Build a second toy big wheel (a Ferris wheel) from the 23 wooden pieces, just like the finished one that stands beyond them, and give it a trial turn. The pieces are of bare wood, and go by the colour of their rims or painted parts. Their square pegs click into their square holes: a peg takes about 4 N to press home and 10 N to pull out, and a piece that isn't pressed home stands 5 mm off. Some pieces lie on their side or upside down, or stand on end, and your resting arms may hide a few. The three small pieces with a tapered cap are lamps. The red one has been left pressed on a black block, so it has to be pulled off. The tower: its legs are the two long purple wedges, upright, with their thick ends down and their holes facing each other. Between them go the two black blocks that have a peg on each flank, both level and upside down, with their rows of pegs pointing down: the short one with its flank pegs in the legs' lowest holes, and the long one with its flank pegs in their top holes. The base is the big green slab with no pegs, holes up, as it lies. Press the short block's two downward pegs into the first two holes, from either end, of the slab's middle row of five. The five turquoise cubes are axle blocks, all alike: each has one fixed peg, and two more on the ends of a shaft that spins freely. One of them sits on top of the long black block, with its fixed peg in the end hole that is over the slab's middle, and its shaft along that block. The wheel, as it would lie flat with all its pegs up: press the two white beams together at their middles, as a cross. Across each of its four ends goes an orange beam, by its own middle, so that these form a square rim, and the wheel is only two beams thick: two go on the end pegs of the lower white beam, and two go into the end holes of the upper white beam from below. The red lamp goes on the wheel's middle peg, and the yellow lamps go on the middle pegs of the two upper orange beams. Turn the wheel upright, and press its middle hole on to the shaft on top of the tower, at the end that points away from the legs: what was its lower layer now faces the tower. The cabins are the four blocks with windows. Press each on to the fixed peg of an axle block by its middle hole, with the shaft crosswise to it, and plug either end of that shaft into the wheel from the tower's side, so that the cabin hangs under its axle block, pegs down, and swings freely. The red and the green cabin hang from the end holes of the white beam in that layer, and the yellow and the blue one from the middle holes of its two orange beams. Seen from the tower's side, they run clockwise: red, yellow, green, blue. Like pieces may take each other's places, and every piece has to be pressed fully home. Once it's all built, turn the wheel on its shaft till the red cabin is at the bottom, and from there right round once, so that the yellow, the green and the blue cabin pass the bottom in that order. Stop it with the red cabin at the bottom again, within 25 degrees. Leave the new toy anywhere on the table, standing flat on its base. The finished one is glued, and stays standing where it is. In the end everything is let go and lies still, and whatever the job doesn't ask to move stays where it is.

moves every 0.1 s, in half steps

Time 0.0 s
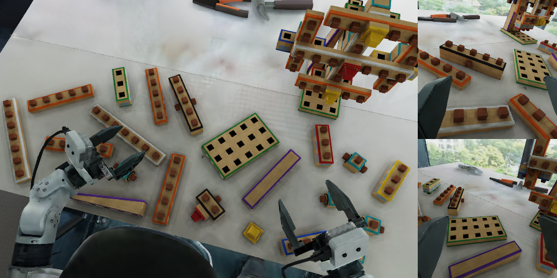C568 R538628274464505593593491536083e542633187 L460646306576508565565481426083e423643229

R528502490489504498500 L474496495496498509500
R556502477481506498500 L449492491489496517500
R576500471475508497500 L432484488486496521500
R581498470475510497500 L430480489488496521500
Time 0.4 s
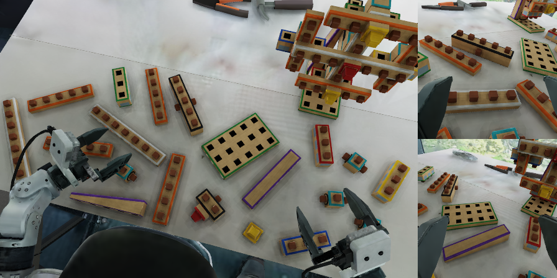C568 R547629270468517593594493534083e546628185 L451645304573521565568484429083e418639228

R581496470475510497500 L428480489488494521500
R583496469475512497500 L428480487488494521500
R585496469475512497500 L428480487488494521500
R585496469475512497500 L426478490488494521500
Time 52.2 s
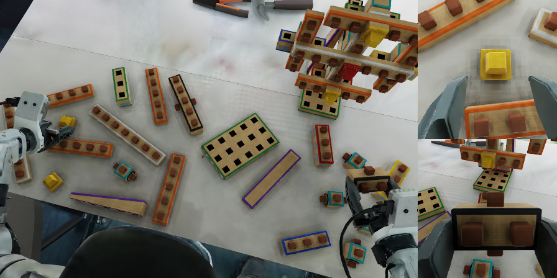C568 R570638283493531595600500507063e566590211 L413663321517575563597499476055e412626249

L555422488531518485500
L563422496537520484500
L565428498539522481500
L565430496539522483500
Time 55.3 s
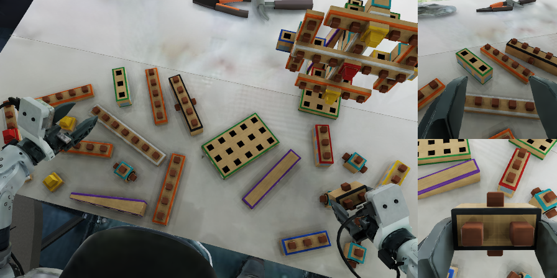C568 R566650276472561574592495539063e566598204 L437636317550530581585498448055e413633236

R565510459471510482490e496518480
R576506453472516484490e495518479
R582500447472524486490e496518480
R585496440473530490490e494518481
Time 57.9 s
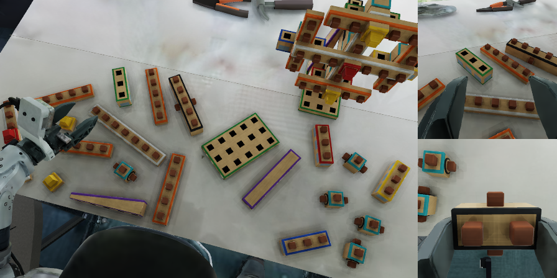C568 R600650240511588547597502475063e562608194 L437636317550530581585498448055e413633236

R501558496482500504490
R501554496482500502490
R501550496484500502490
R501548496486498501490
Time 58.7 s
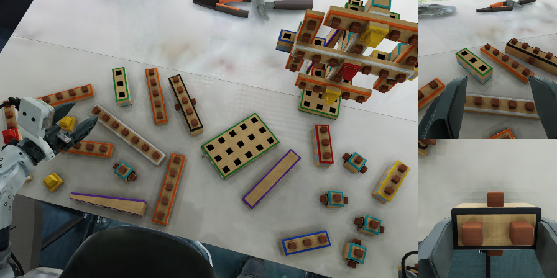C568 R599664240508594535597501475063e564612199 L437636317550530581585498448055e413633236

R502520498
R502518500498500498490
R502518500
R502518500496500501490
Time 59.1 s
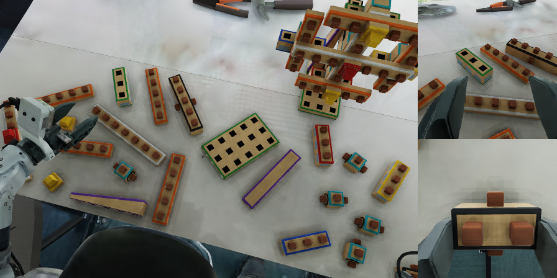C568 R599667240508594534597501475063e563613199 L437636317550530581585498448055e413633236

R502512500
R502506500
hold
hold
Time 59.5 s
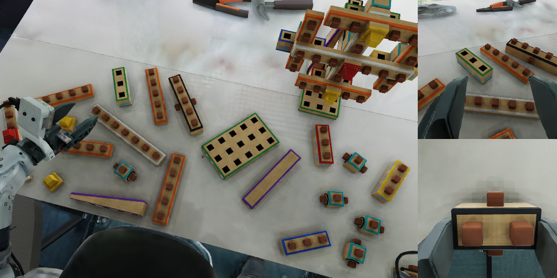C568 R599669239507594533597501474063e564614200 L437636317550530581585498448055e413633236

hold
hold
hold
hold
R502504500
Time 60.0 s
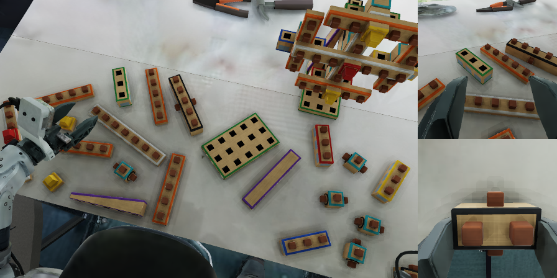C568 R599669239507594533597501475063e564614200 L437636317550530581585498448055e413633236

R502510500
R500512500
R498514500
R498510498
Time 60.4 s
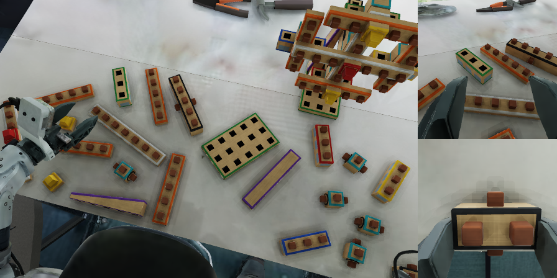C568 R600670240507594533597501475063e564614201 L437636317550530581585498448055e413633236

R500506498
R500504498
R497506497
R497506497
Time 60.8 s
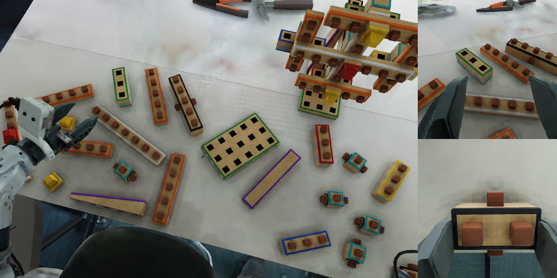C568 R600670240508594533597501475063e564615201 L437636317550530581585498448055e413633236

R497504497
R497504497
R497504497
R497504497500500500520
R498504498500500500520
R498502498500500500516
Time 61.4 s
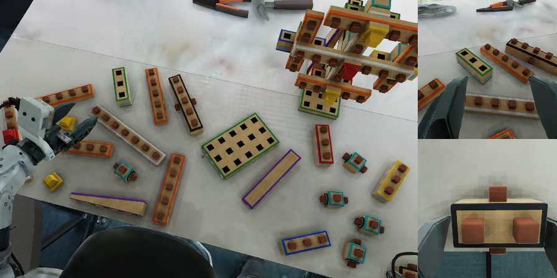C568 R599671239507594533597501475081e563615200 L437636317550530581585498448055e413633236

R503494503
R503496503
R502496502
R502496502
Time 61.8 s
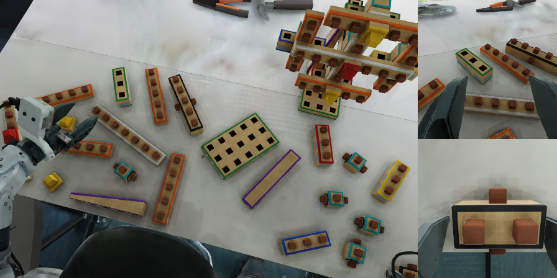C568 R599671239507594533597501475082e563615200 L437636317550530581585498448055e413633236

hold
hold
R498472492
R494444483
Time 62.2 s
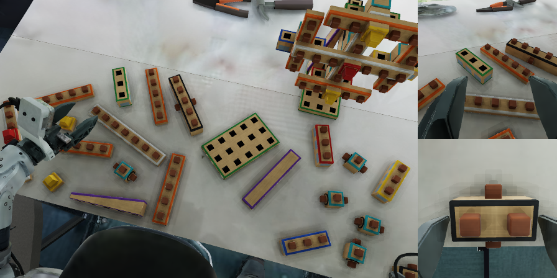C568 R600670238509594532597500475082e563614200 L437636317550530581585498448055e413633236

R478432513516494500500
R462434549533490501500
R454444572543488499500
R454454572542488497500
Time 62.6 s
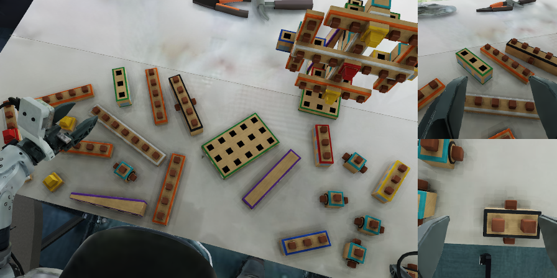C568 R594658244508588547598502481082e561613194 L437636317550530581585498448055e413633236

R469470552530492497500
R469470552530490497500
R464468559533490499500
R466474551529492500500
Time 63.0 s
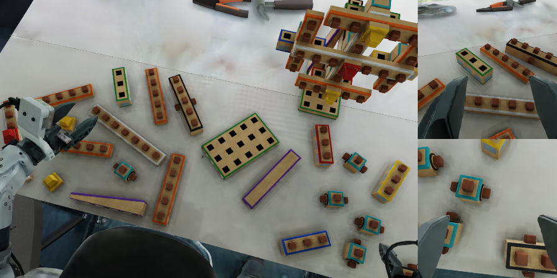C568 R590654253507579561599503486082e560617193 L437636317550530581585498448055e413633236

R467472552531490499500
R461470556533488499500
R468474548529490500500
R464472551530490497500
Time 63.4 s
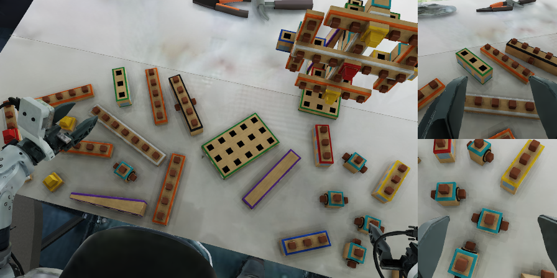C568 R584649263504566575600503492082e558623195 L437636317550530581585498448055e413633236

R462468558534490499500
R464474549529490500500
R463476547526488498500
R463476547526488498500
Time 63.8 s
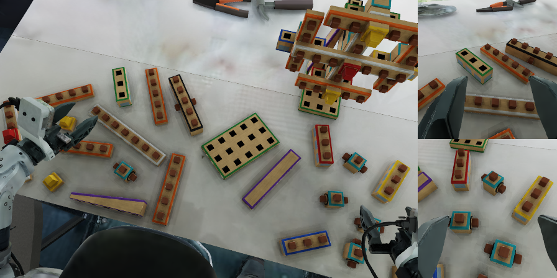C568 R579644272501552585600502498082e556627197 L437636317550530581585498448055e413633236

R462474549529488500500
R474484530518492500500
R479488525515494501500
R479488525514494499500
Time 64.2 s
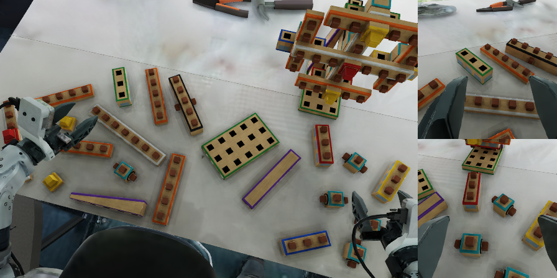C568 R576642277498543590600502502082e555630199 L437636317550530581585498448055e413633236

R477488526514494499500
R480490521512494499500
R482492518510494500500
R484492518511496502500
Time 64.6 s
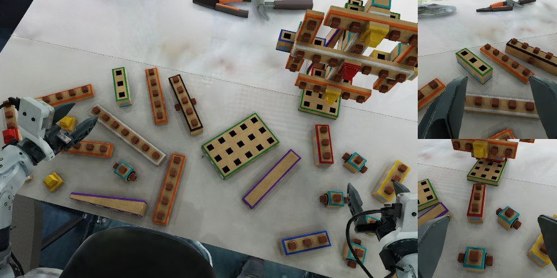C568 R573640281496536593600501504082e554632201 L437636317550530581585498448055e413633236

R484494518511496502500
R484492518510496500500
R485494514508496500500
R488496509504496501500
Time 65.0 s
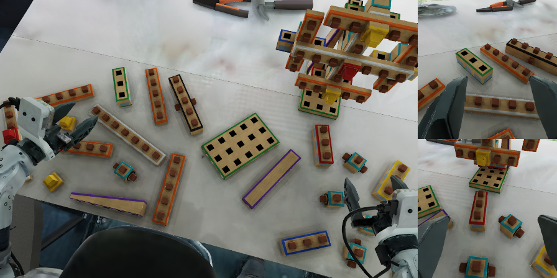C568 R572639283495532595600500505082e554634202 L437636317550530581585498448055e413633236

R489498507
R491498506
R493498504
R493498504
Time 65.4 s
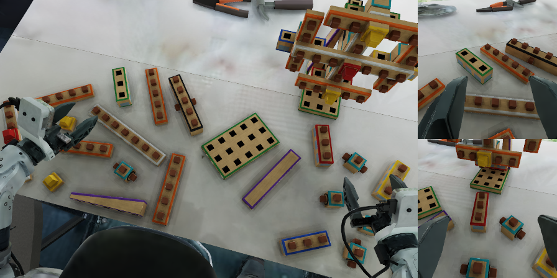C568 R572639283495532595600500506082e553634202 L437636317550530581585498448055e413633236

R495498503
R495498503
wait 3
L502502500e500500500
L511510502498500498500e503504503
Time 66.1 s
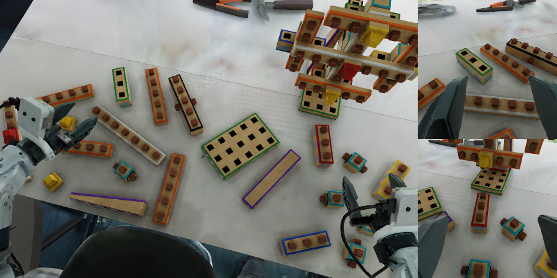C568 R571638283494531595600500506082e554634202 L437636317550531581585498448055e413633236

L525522503495502497500e508508507
L540534505493504497500e510514510
L556544504491504498500e515518513
L573550504491506498500e520522516
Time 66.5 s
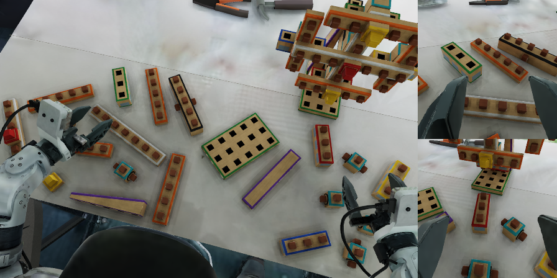C568 R571638284494531595600500506082e554634202 L445642318552533579584494447055e415636238

L588556499489508498500e523524520
L601558494489512498500e527524521
L616556487490514500500e529526522
L626552478492516500500e534526525
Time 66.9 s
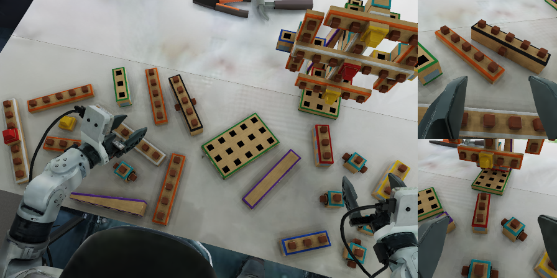C568 R571638284494531595600500506082e553634202 L462652318557537573581489443055e420640242

L636546468494520501500e537524527
L642538458496522501500e541524526
L646528447498524502500e543522527
L645520435500526502500e543520527
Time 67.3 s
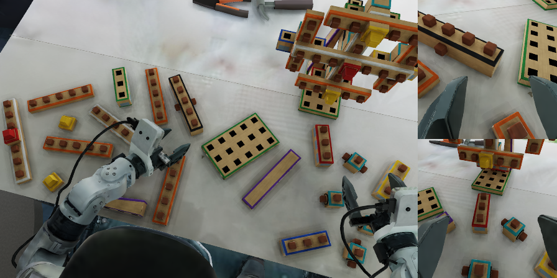C568 R571638284494531595600500506082e553634202 L486658311565539565574488434055e427644246

L641510426503528503500e543516527
L634502419507528503500e544514525
L622496414509528502500e542510523
L609492410511528502500e539508520
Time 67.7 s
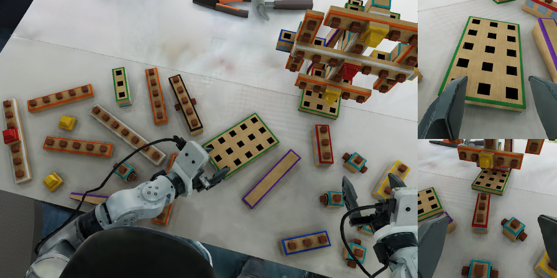C568 R571638284494531595600500506082e553634202 L508659298573539556563491423055e435647251

L595486413511526502500e537506518
L582484416510524500500e536504517
L567486424510522500500e530504514
L553488435510518500500e525502511
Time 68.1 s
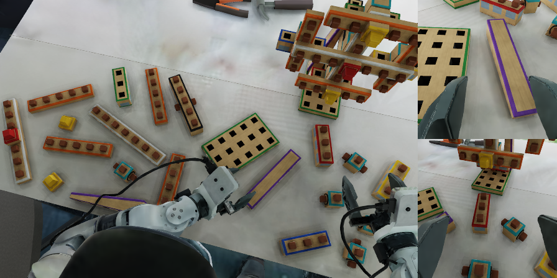C568 R571638284494531595600500506082e553634202 L520658286579537549553497416055e440647253

L540486448510514498500e520502508
L527486463506510499500e513500505
L516488478503508497500e509500502
L512488487503506497500
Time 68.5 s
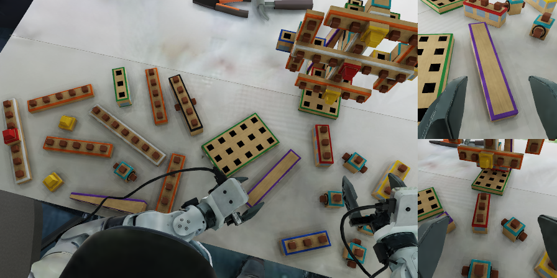C568 R571638284494531595600500506082e553634202 L523657282581536546550499413055e442647254

L510492490
L508492490
L508492490
L508492490
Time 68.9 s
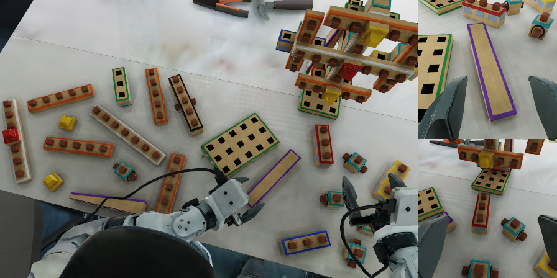C568 R571638284494531595600500506082e553634202 L524657281581536546550500413055e442647254

L507492492
L505494497
L503496497
hold
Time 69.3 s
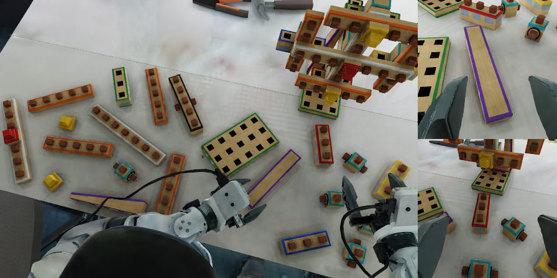C568 R571638284494531595600500506082e553634202 L524656280582535545549500413055e443648254

hold
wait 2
L498510502495490505500
L498520502492480510500
L496530501489474515500
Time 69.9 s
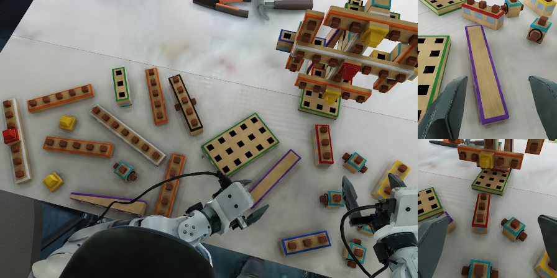C568 R571638284494531595600500506082e553634202 L525657280578537550554499416055e445649253

L493534504489476517500
L491532504489480515500
L492530502491482514500
L494528501490482512500
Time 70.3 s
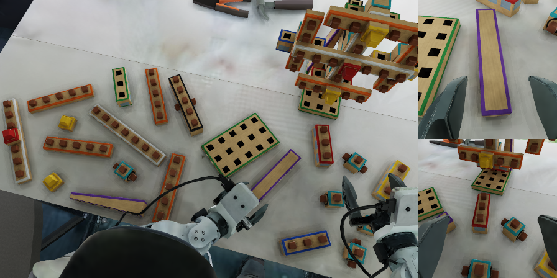C568 R571638284494531595600500506082e553634202 L525661281569545557564499423055e450650249

L494528499490484512500
L494524499492488510500
L495518497495494507500
L497512497497498505500
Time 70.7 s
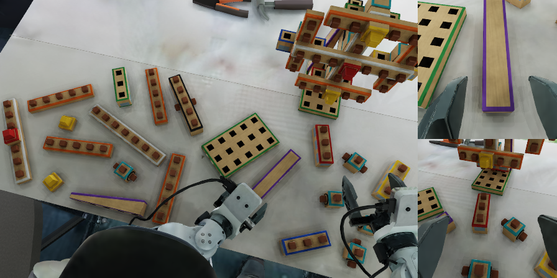C568 R571638284494531595600500506082e553634202 L524663281563549560569500428055e453651248

L497508497
L499508494
L499506496
L499506496
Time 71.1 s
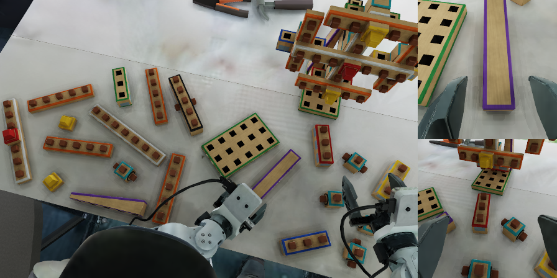C568 R571638284494531595600500506082e553634202 L524664281562550560569500428055e453651247

L501504496
hold
hold
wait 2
L508510508
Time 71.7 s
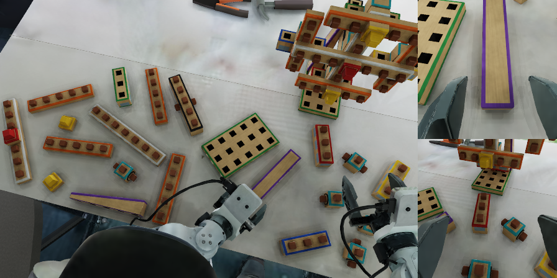C568 R571638284494531595600500506082e553634202 L524664281562550560569500428055e453651247

L516516515
L520516518500498498500
L516510517
L512508516
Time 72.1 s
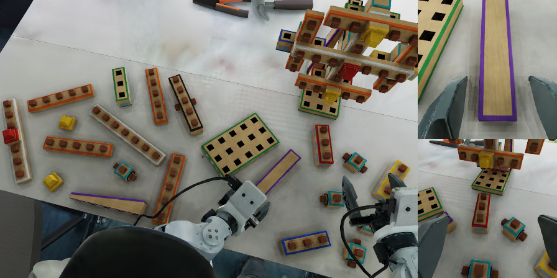C568 R571638284494531595600500506082e553634202 L527668283562551560570499429055e455651248

L511504514
L511504514
L511504514
L512504516
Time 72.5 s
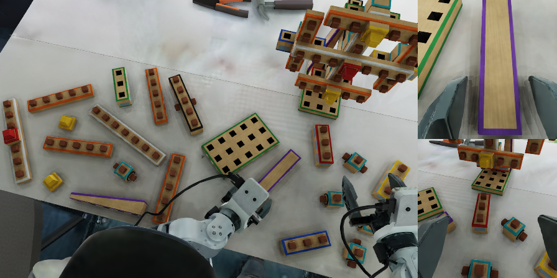C568 R571638284494531595600500506082e553634202 L528669285561552560570499429055e456650249

L511500512
L506498509
L502494508
L501492506504500499460
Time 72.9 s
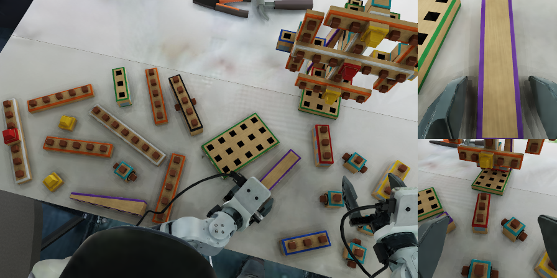C568 R571638284494531595600500506082e553634202 L529670285561552560570499429048e457650249

L501492506504500499460
L501492506504500499460
L503494503502500500470
L503496503502500500470
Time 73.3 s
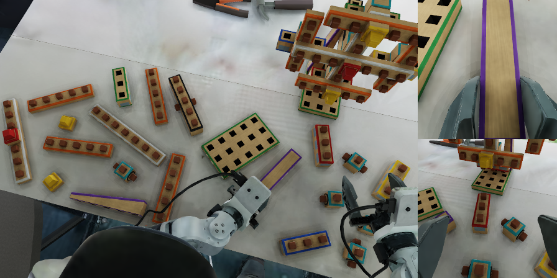C568 R571638284494531595600500506082e553634202 L530669286561551560570500429031e457650250

L500498502500500500470
hold
hold
hold
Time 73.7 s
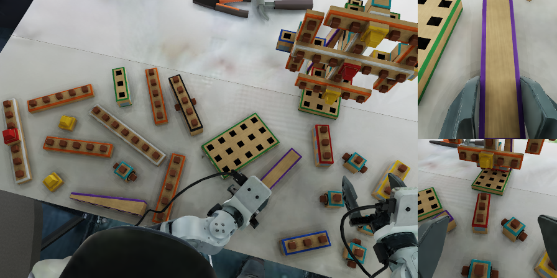C568 R571638284494531595600500506082e553634202 L529669286561551560570500429031e457650250

hold
R478500503501492514474 L496472501499498494490
R457500508500484529474 L492446502499498488490
R443500511498478539485 L482442504496496474490
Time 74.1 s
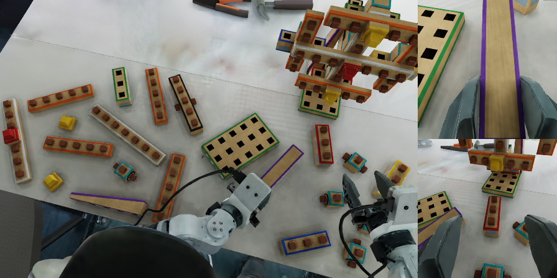C568 R566638285485529595599510512057e554635204 L529664286564548561570496429031e456650250

R441502511497476542500 L471454506494496464490
R439504511497476542500 L465462510492494457490
R439502511497476542500 L469454509495494452490
R439502510497474542500 L469452509495494450490
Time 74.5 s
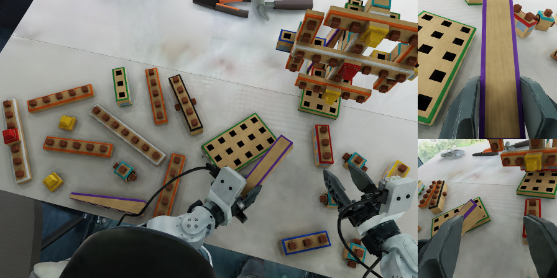C568 R556637287466523591591533526056e554636208 L523658288571534561570476432031e447651246

R439502510497474542500 L468452511495494450490
R439502510497474542500 L466452514495494452490
R437502510495474542500 L464454512495494452490
R439502510495474542500 L464456512495494452490
